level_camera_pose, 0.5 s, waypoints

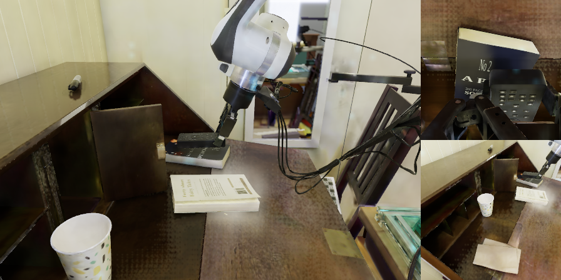R 22 346 786, -39 92 3, -6 1 -100, 59. Camera 428, 0 41 91, 100 0 0
R506586447461592503494501400059

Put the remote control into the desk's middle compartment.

R506581409472595486546500411018
